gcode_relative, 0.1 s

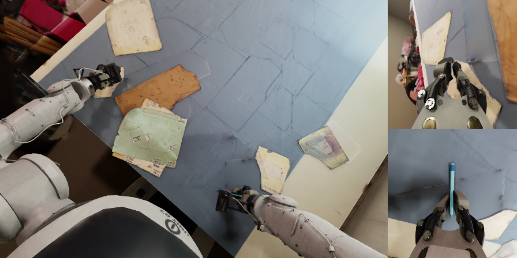R 280 -131 14, -9 38 -92, 88 45 10, 6. L 356 560 49, 86 8 -50, -33 -67 -66, 0. Camera 216 22 882, 18 15 -97, 64 -77 0

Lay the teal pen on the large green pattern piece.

T1 G91 G1 X0.0 Y0.0 Z0.0 A0.0 B0.0 C0.0 S0.0
